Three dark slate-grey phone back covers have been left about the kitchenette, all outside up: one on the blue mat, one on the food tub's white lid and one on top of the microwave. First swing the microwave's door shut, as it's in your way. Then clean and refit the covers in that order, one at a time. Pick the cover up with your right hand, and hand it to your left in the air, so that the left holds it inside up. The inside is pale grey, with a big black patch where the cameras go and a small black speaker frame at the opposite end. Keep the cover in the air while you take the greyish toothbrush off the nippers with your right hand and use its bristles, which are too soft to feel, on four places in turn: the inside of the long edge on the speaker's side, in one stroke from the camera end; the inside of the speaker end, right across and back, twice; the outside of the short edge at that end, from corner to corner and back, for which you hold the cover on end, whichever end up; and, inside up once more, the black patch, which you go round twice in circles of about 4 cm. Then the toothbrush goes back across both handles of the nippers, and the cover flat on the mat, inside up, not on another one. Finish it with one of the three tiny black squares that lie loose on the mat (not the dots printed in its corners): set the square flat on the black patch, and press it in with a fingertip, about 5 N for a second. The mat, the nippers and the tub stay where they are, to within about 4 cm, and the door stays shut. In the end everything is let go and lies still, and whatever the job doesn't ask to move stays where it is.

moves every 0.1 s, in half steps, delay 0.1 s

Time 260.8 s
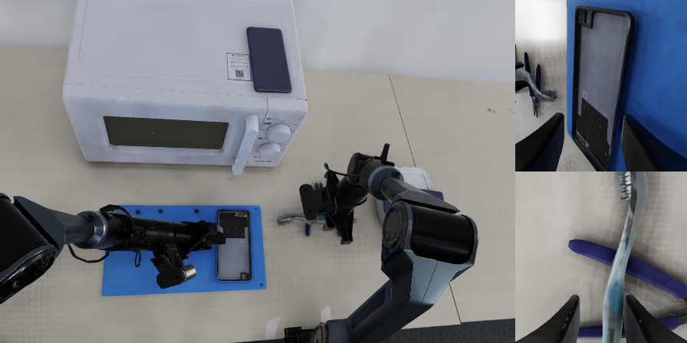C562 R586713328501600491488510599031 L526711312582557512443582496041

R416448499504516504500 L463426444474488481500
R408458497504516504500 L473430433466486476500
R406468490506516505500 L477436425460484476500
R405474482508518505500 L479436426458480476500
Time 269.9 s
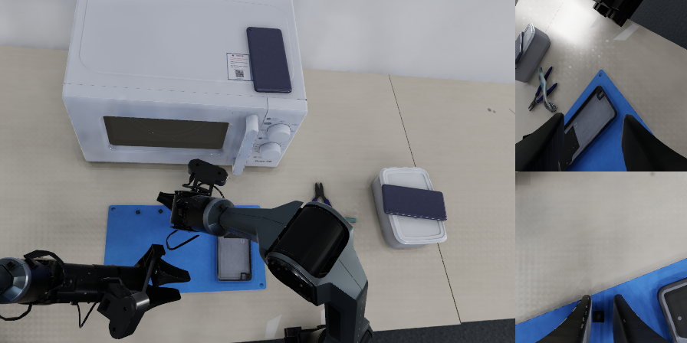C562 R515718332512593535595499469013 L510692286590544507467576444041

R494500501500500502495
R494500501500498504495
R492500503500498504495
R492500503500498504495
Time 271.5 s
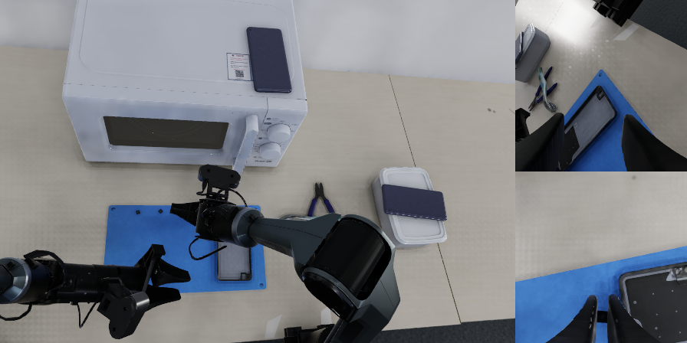C562 R521712327504593536599501486007 L510692286590544507467576444041

R551484495502482496500
R547486497502484496500
R538488498502488496500
R534488499502492496500
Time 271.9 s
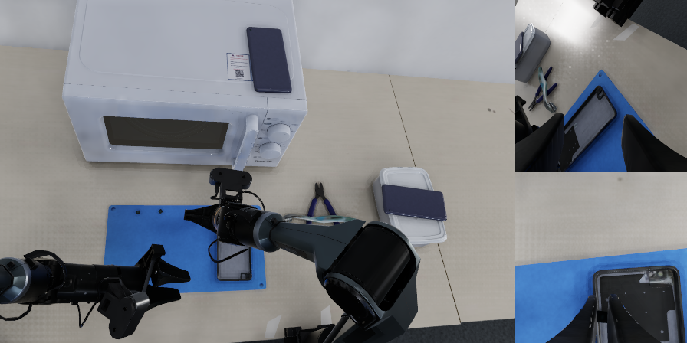C562 R527711326499593536600502497007 L510692286590544507467576444041

R530488499503492494500
R532488499503494494500
R532490497503494494500
R532490497502494496500
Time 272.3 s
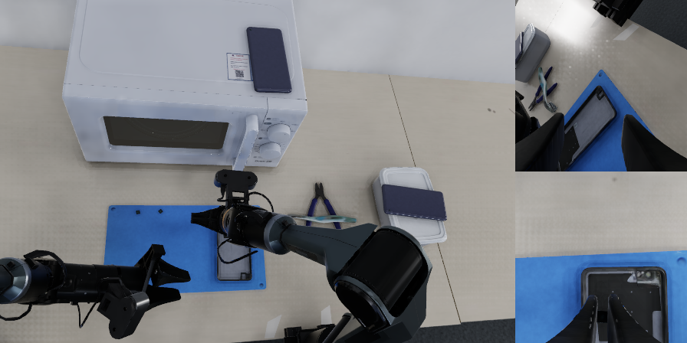C562 R530710326497593537600502502007 L510692286590544507467576444041

R528490499500494496500
R524490500
R518492500
R516492498
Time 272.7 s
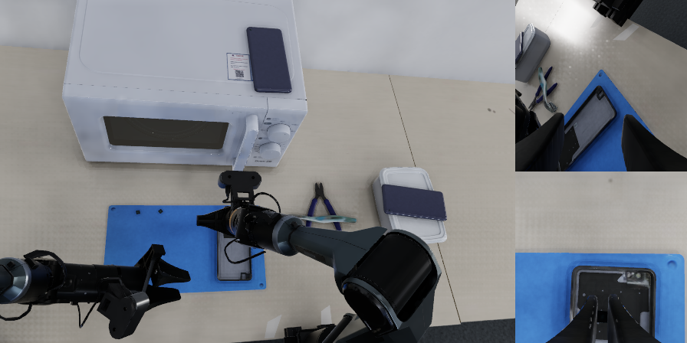C562 R532710326496593537600502507007 L510692286590544507467576444041

R516492498500504496500
R516494498500504496500
R514496499500504496500
R512498499
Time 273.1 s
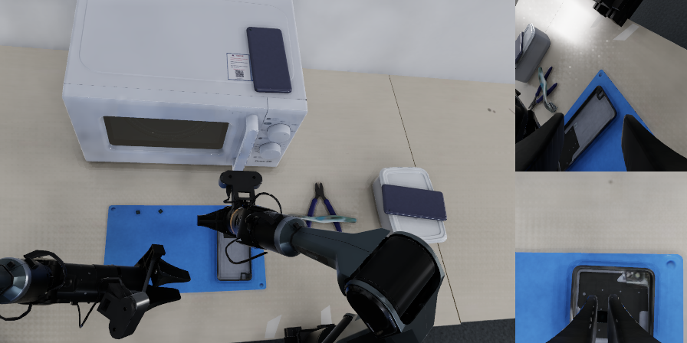C562 R532709326495593537600502507007 L510692286590544507467576444041

R510498499
R506500499
hold
hold
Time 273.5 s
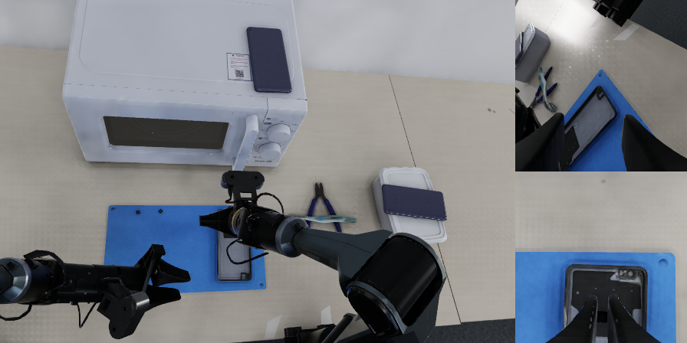C562 R533709326497593537600501506007 L510692286590544507467576444041

hold
hold
R502512500
R504522500
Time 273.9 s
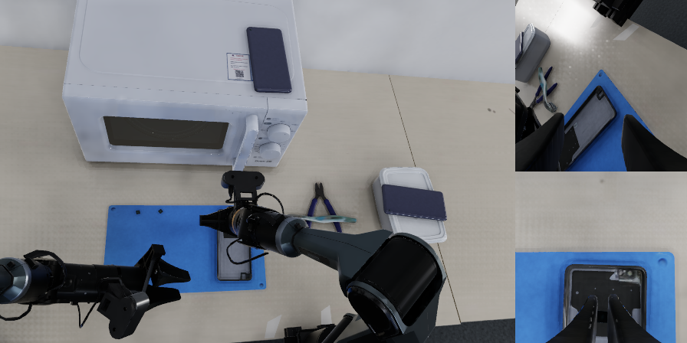C562 R533709326497593537600501506007 L510692286590544507467576444041

R502524502
R498526502
R494524499
R494524497
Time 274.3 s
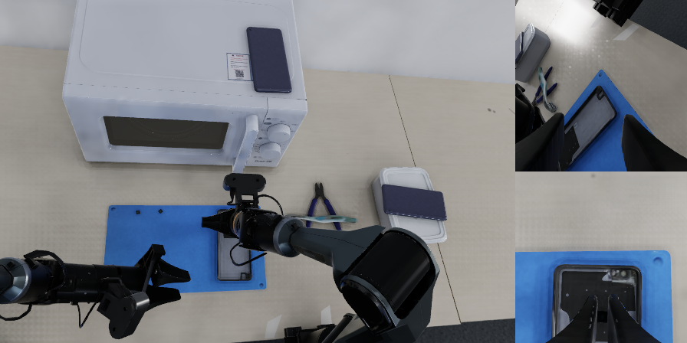C562 R535712326499593538600499504007 L510692286590544507467576444041

R494524497
R494518497
R494518497
R494518497
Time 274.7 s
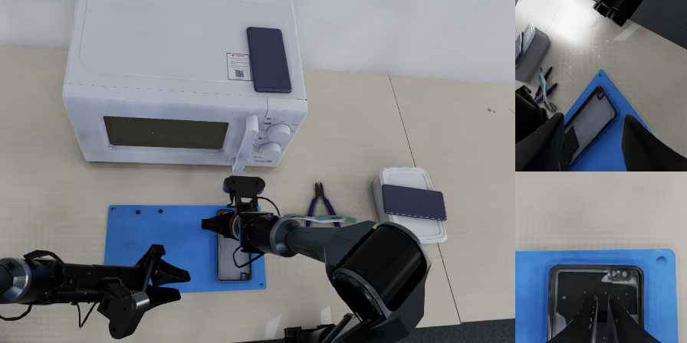C562 R535714326499593538600500504007 L510692286590544507467576444041

R494516497
R494512497
R494508497
R494508497
